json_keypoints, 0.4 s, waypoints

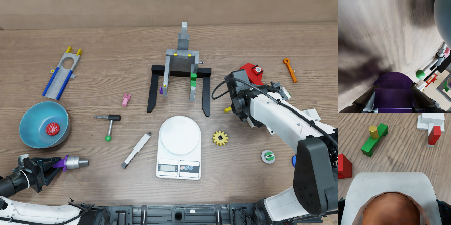R 335 -296 96, 27 -66 -70, -92 -39 1, 69. L 175 411 33, 51 -58 -64, 75 -8 66, 26. Camera 65 26 792, 35 0 -94, -3 -100 -1
{"right": {"points": [303.1, -217.1, 180.4, 376.2, -279.0, 95.6, 294.4, -313.2, 96.4]}, "left": {"points": [114.1, 480.2, 110.1, 191.9, 409.1, 48.4, 157.8, 412.7, 18.1]}}

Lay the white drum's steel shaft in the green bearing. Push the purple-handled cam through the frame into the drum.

{"right": {"points": [306.3, -216.5, 200.2, 359.7, -286.8, 115.5, 314.8, -305.5, 116.5]}, "left": {"points": [114.3, 479.8, 130.7, 182.3, 410.1, 59.9, 167.4, 411.8, 46.7]}}
